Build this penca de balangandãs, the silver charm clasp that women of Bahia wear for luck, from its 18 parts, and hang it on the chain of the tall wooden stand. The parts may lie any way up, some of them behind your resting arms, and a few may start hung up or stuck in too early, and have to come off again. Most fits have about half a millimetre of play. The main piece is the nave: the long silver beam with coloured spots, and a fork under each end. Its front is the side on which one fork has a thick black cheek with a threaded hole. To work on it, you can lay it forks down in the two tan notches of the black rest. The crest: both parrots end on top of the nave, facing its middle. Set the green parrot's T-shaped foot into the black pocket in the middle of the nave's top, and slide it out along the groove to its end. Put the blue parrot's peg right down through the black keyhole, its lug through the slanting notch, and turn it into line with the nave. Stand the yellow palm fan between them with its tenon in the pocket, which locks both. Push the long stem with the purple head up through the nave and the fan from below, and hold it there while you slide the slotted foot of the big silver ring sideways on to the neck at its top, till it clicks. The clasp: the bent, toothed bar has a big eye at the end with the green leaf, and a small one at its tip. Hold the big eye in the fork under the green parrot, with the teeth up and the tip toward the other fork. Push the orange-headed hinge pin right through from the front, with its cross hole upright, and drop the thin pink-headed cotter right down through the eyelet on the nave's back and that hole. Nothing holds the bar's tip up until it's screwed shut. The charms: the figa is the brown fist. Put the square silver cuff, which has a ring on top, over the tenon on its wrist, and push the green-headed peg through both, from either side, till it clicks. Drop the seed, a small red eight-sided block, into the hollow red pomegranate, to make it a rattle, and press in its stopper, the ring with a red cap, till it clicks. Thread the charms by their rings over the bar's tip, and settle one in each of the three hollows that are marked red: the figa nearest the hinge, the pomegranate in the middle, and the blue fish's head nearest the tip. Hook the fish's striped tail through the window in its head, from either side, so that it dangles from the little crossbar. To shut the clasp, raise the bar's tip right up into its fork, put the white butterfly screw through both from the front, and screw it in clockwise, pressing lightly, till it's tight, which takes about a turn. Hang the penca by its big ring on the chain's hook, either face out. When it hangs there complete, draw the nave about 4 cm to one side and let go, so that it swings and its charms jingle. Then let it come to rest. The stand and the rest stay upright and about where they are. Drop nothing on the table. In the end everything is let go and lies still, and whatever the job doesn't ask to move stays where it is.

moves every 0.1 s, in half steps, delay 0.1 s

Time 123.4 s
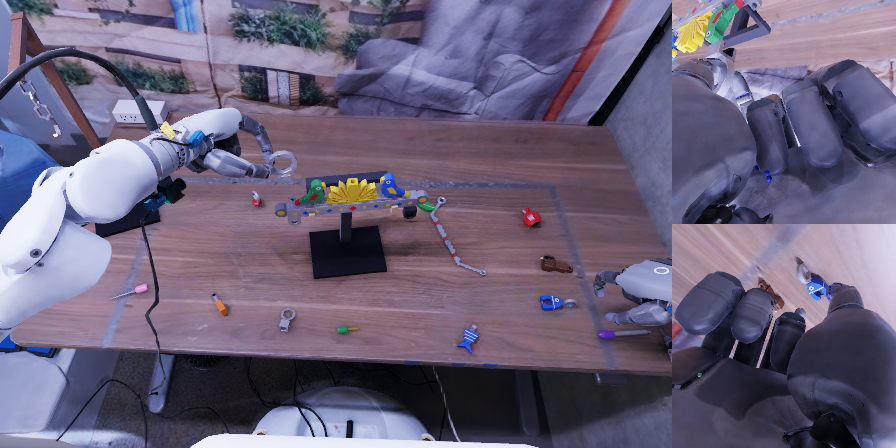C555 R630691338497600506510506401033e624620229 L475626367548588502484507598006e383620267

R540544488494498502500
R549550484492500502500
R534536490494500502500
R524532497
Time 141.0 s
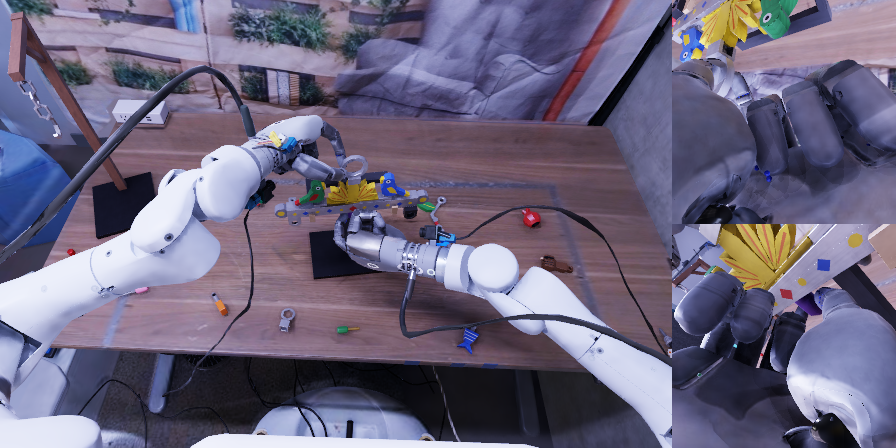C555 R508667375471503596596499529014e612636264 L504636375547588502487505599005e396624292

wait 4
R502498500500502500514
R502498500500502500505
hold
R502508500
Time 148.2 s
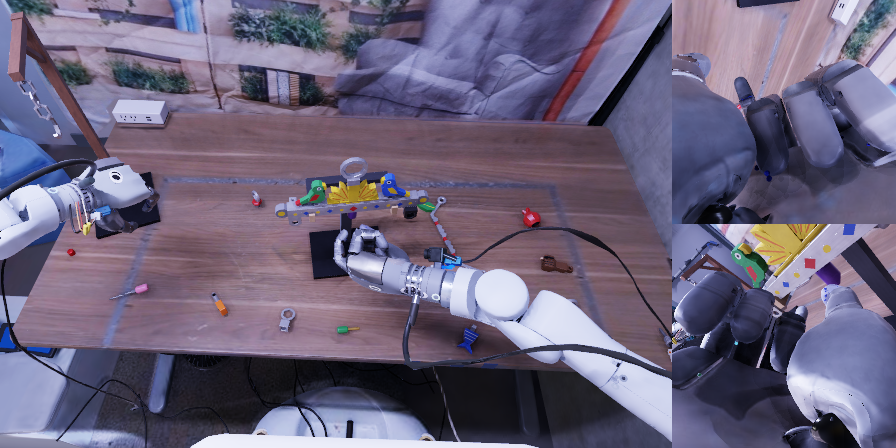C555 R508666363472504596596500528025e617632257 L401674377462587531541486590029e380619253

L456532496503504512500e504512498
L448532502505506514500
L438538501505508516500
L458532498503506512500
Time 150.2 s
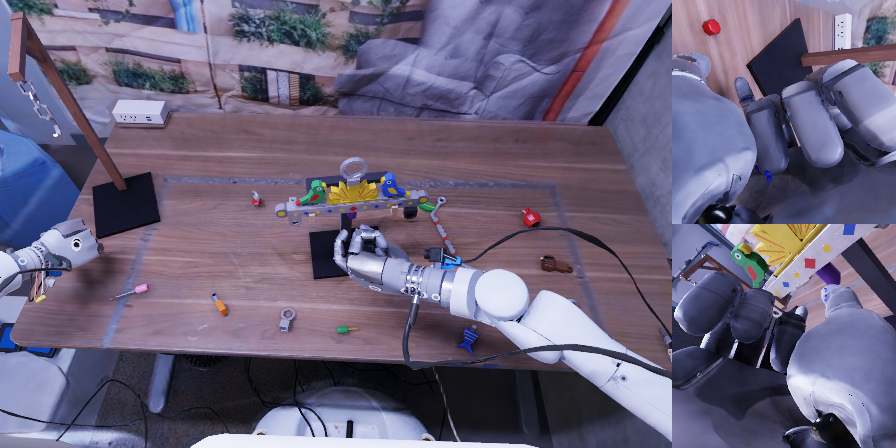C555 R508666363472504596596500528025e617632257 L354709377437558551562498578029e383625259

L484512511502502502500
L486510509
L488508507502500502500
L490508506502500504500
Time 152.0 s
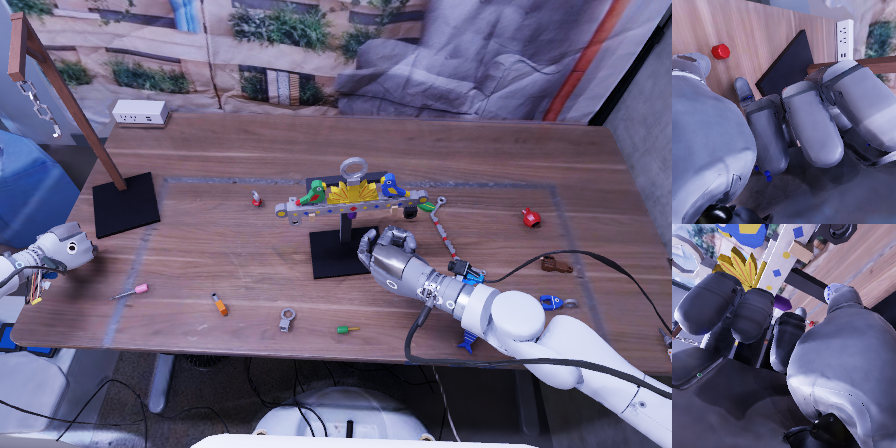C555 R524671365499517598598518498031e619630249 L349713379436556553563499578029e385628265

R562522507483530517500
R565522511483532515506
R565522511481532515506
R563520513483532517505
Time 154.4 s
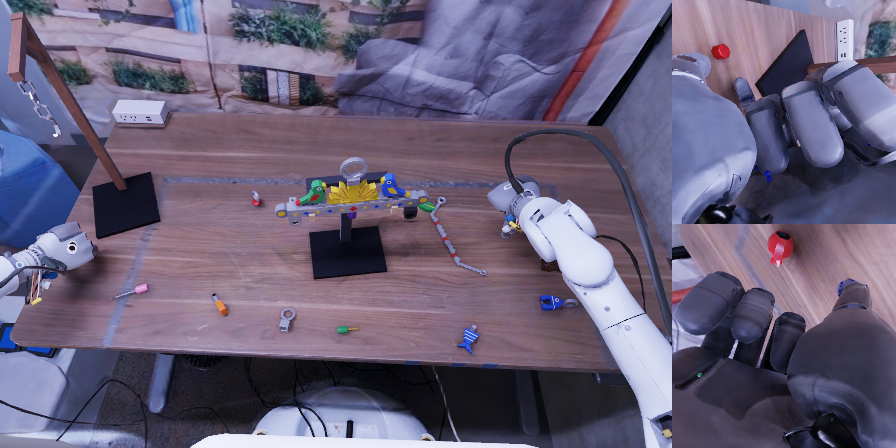C555 R596695392543590512499514401054e606642265 L349713379436556553563499578029e385628265

R548516536485526515500
R543510530488520511500
R540504534490520510500
R548514538487526513500
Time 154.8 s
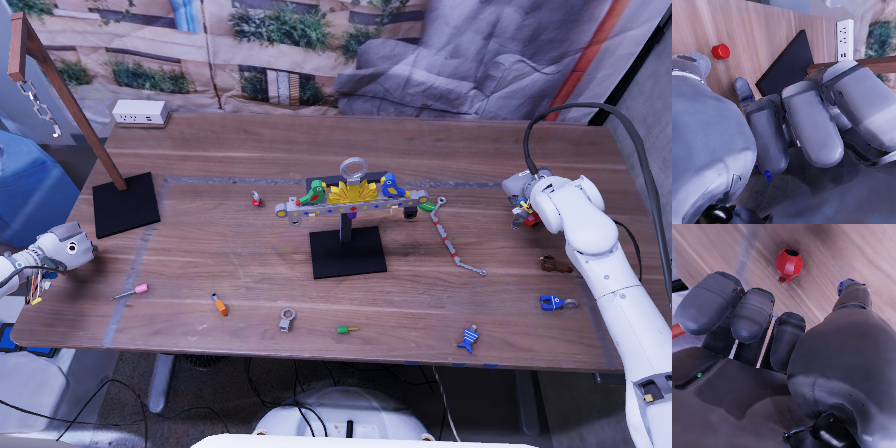C555 R603697397536593499484505401054e603640275 L349713379436556553563499578029e385628265

R541510532490520510500
R537504532490518510500
R539510530488520511500
R539508532490520510500
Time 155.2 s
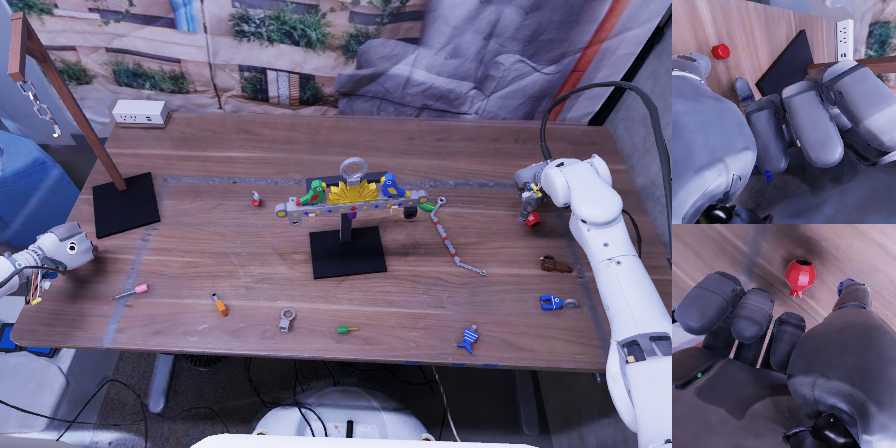C555 R611700403528595486470495405054e598635286 L349713379436556553563499578029e385628265

R525500523494514506500
R519508511496510504500
R516516505496506504500
R518520503496506502500
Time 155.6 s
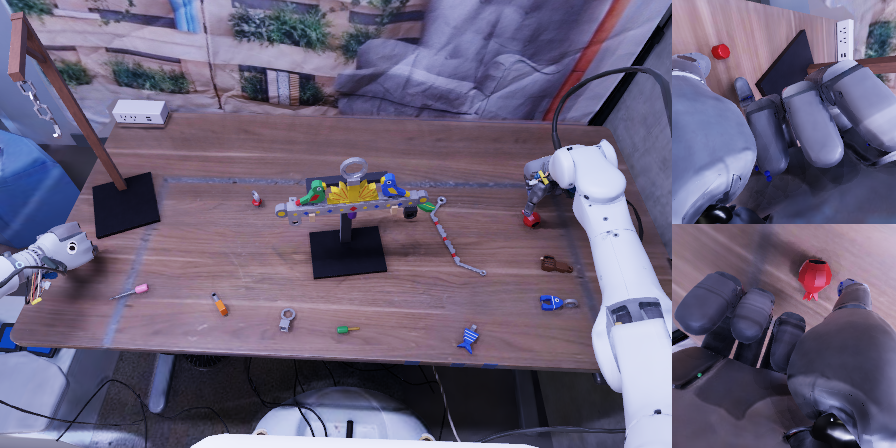C555 R616702407522596480462490408054e594629295 L349713379436556553563499578029e385628265

R514516503496506502500
R510512504498504502500
R512512501498504502500
R514512501498504502500
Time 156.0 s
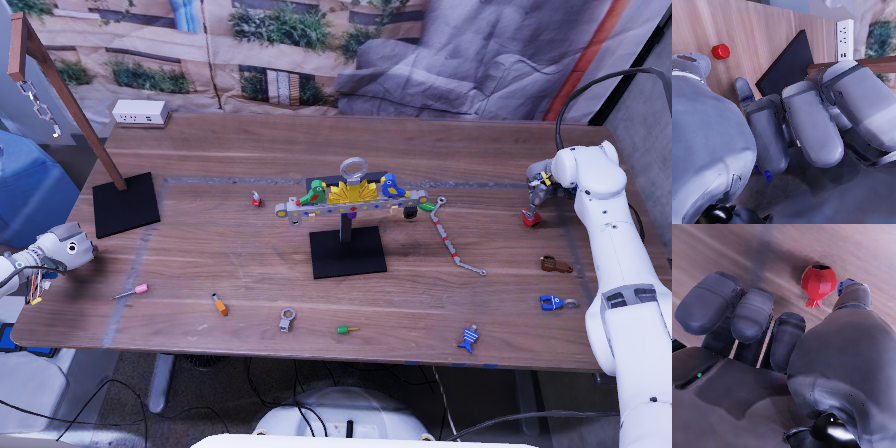C555 R618705408520596478460487409054e592626299 L349713379436556553563499578029e385628265

R512512501496504502500
R508508502
R504502502
hold
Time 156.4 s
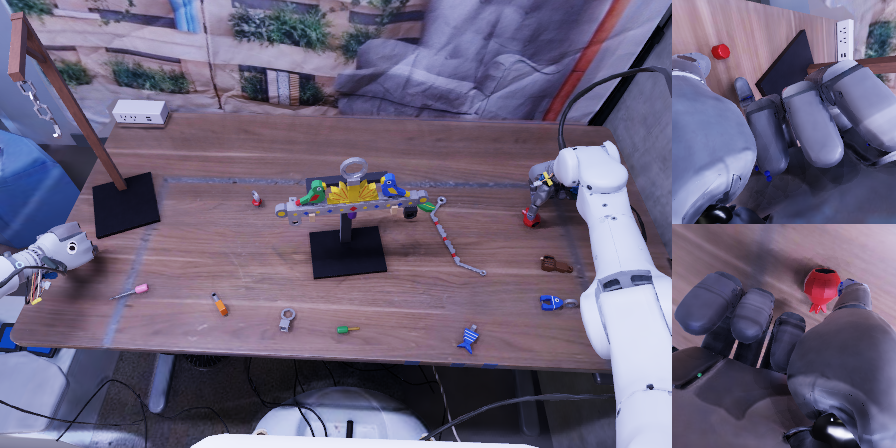C555 R619707408518595476458485410054e589623302 L349713379436556553563499578029e385628265

hold
hold
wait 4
L506500494506506510500
L512500489513512519500
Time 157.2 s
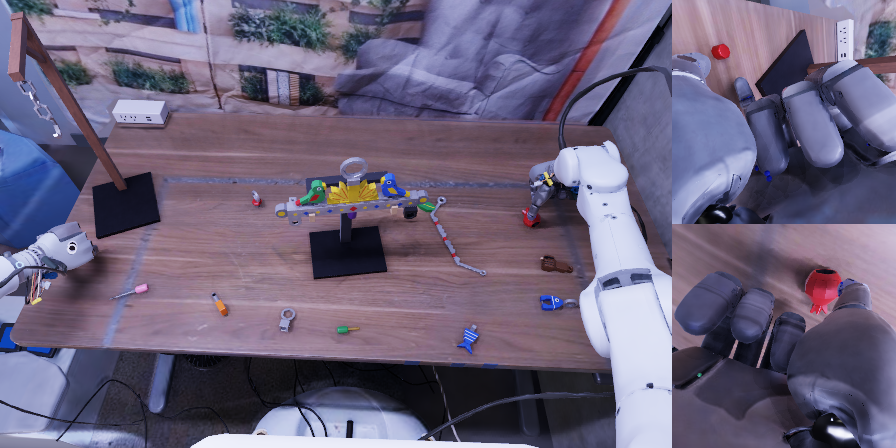C555 R620707408518595476458485410054e589622302 L349713380436554554564498577029e385628264

L517508477513514523500
L517510473513514521500
L507512484509510514500
L494512494504504508500
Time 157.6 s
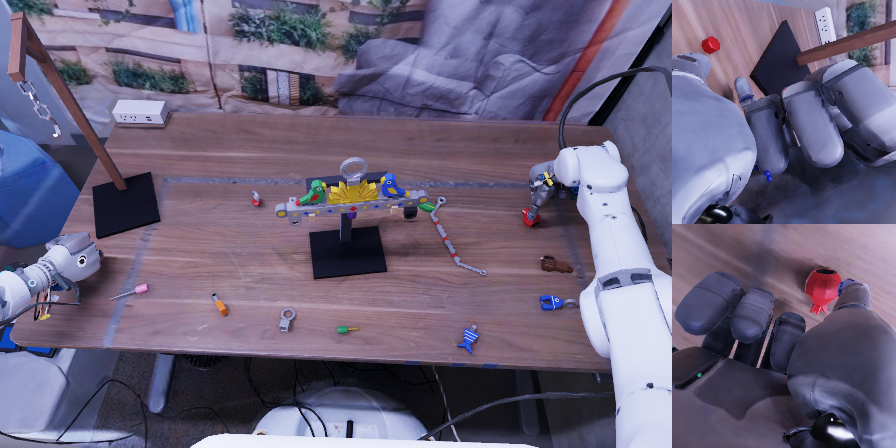C555 R620707408518595476458485410054e589622302 L351712378434539565570500571029e384629256

L490510504
L490506510502502502500
L491506512502504504500
L492504510
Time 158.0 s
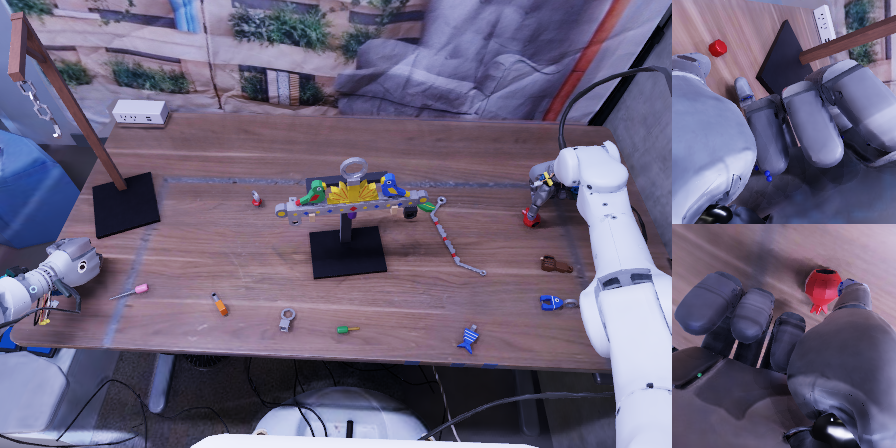C555 R620707408518595476458485410054e589622302 L350714378435535567572502570029e385631257

L498502506
hold
hold
hold
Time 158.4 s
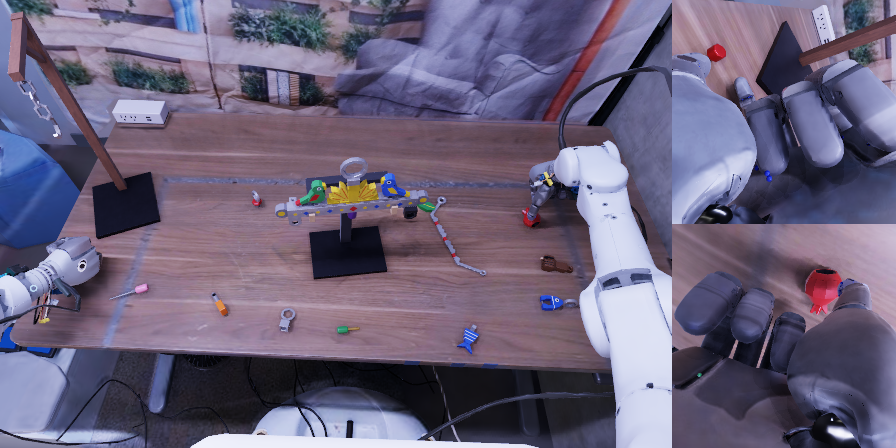C555 R620707408518595476458485410054e589622302 L349715379435535567572502569029e386632259

hold
L490506510502492502500
L483510519504488504500
L485510523504488504500
L489506519504492502500
L491502514
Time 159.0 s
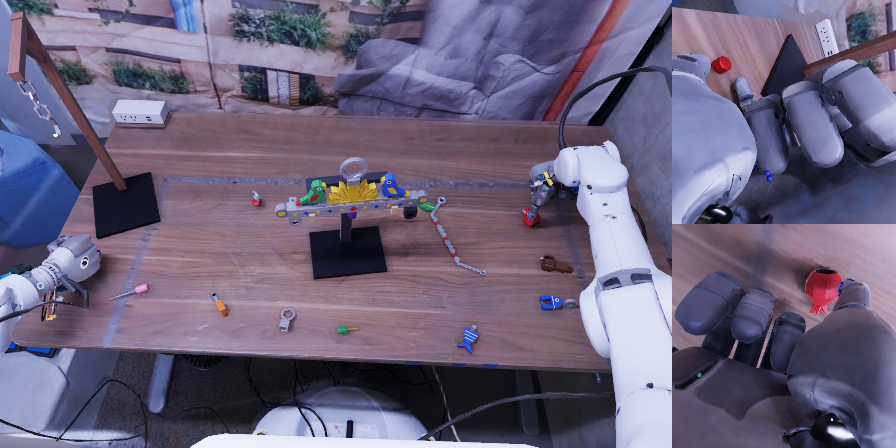C555 R620707408518595476458485410054e589622302 L346716382430532564568503574029e388634261

L490504510
L489504513
L491502512
L492500510
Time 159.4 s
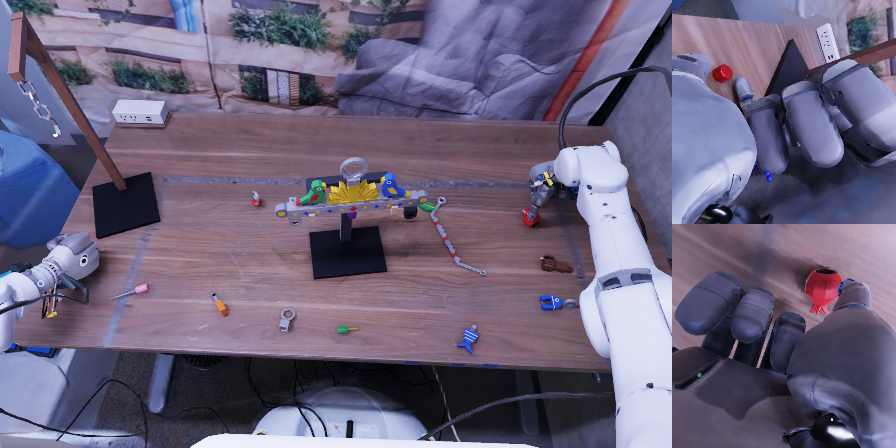C555 R620707408518595476458485410054e589622302 L344718384429531563567502574029e390635265

L498500506500498500490
L500504504500498500490
L502506502500500500489
L500506502500500500495
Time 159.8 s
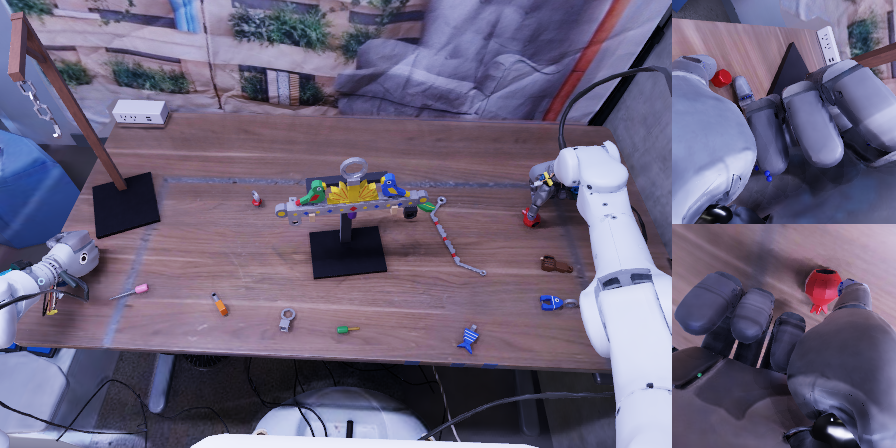C555 R620707408518595476458485410054e589622302 L343718385428531562566502575019e391635267

L500502502500500500493
L500502502
L500502500500500500490
L500502500500500500491
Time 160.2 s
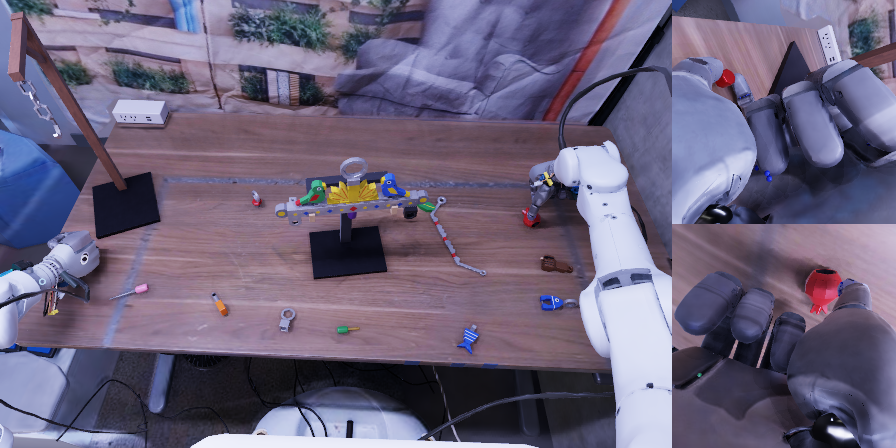C555 R620707408518595476458485410054e589622302 L343719385428531563566502575011e391636268

L500502500500500500491
L500502500500500500491
hold
hold
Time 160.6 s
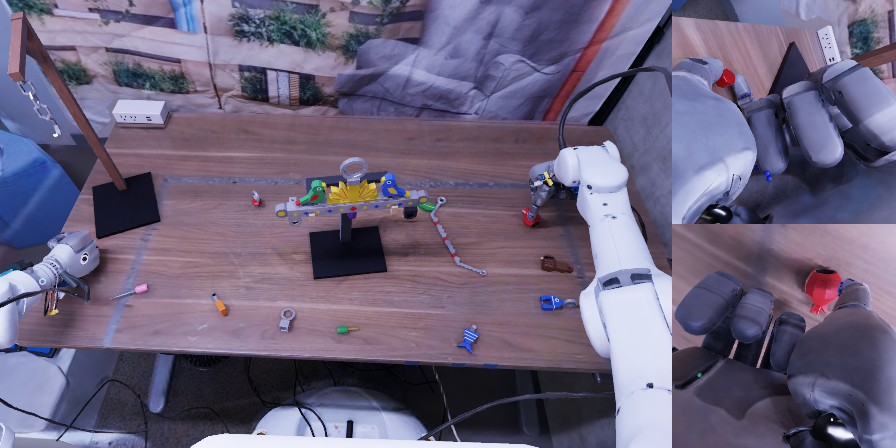C555 R620707408518595476458485410054e589622302 L343719386428531563566502575011e391635267

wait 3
L500484498
L500468498
L504440498500500498491
L506424498502498496491
L506438498
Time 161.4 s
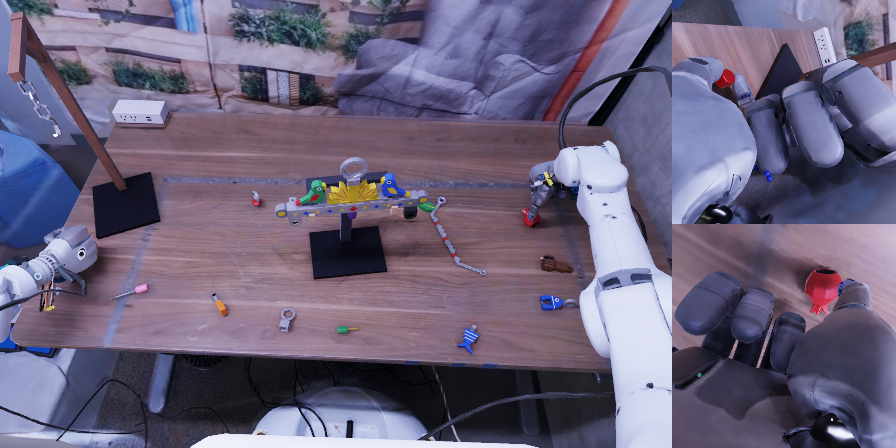C555 R620707408518595476458485410054e589622302 L345712385428533562566501575011e388633263

L528460489502496490491
L551470480501490480491
L555470479503492480491
R502498498504512506500 L557474477503492480491
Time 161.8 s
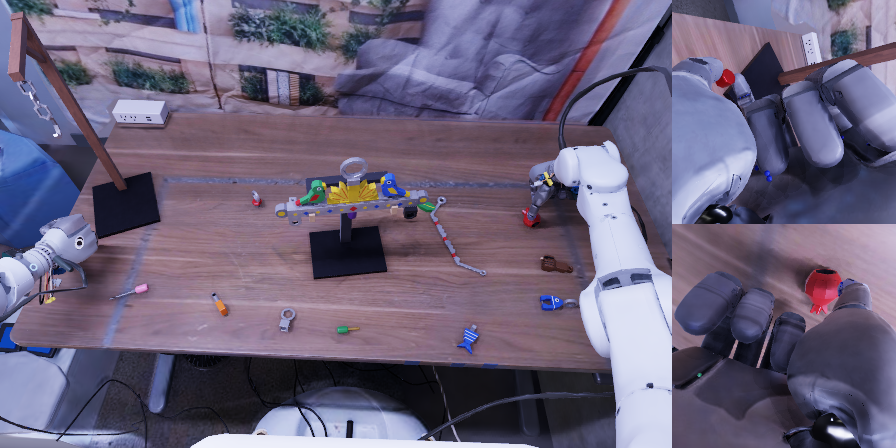C555 R620707408518595476458485410054e589623302 L351704383429538559562493579011e384628255

R504498496507522512500 L561474475503488476491
R506500492507522512500 L559474479503490478491e490482458
R508500490507522512500 L561476477503490478491e492484460
R506498492509524514500 L563476475501490478491
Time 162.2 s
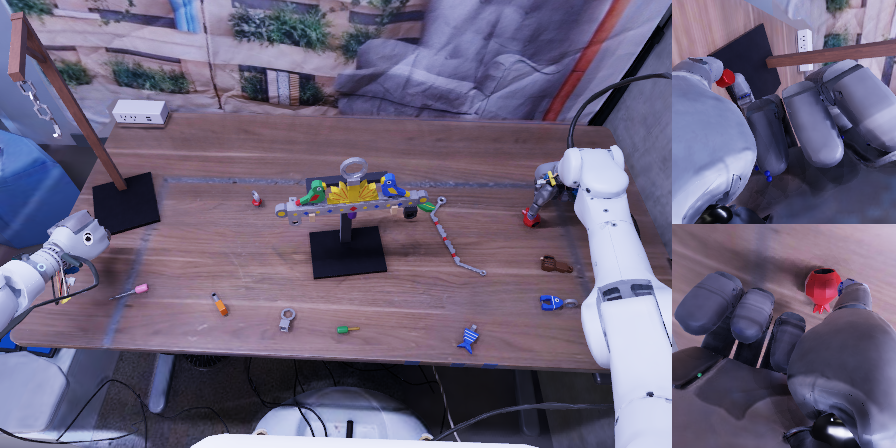C555 R620706407509597478448486416054e590626299 L363699379431549554553482583011e382626246

R506500492509522514500 L561474479503490478491
R506500492509522514500 L561474479503490478491
R506500492509524514500 L565472477503488476491
R504500492507522512500 L561474479503490478491
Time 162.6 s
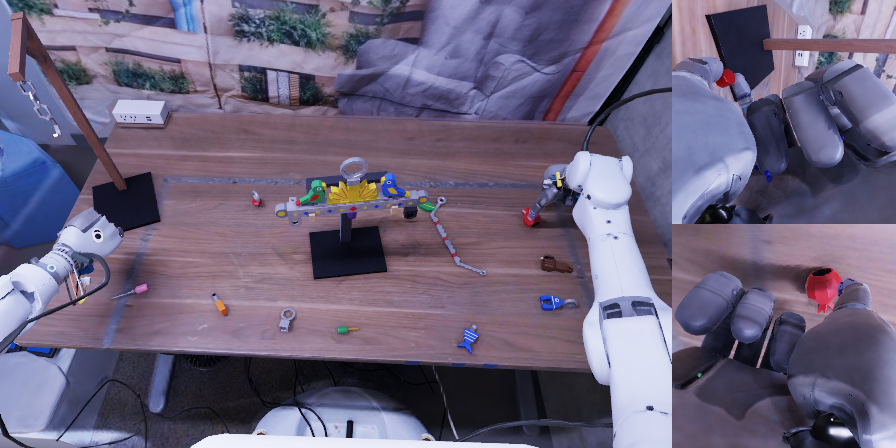C555 R622705406497599483436486424054e591631295 L375695375436559549543474587011e383626239

R502500492507522514500 L561474479505490476491
R504498492509524516500 L563472479505488474491
R506498492509522514500 L559472481503488476491
R504500492507522514500 L561472481503488478491
